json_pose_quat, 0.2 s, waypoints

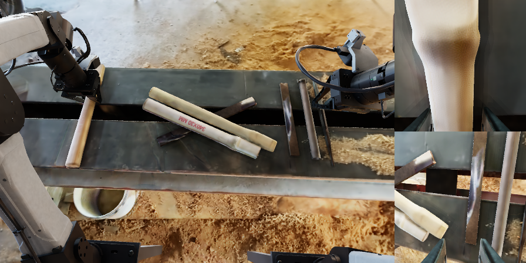R 329 -241 147, 28 30 -91, 10 -95 -28, 30. L 408 349 17, 2 0 -100, 1 -100 0, 42. Camera 49 3 554, 44 5 -90, 5 -100 -3
{"right": {"position": [0.329, -0.241, 0.147], "rotation": [0.148, -0.978, -0.028, -0.145], "gripper": 0.030}, "left": {"position": [0.408, 0.349, 0.017], "rotation": [0.001, 1.000, 0.006, 0.008], "gripper": 0.042}}

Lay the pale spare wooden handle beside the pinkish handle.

{"right": {"position": [0.329, -0.240, 0.146], "rotation": [0.145, -0.978, -0.028, -0.147]}, "left": {"position": [0.405, 0.348, 0.020], "rotation": [0.002, 1.000, 0.010, 0.006], "gripper": 0.043}}
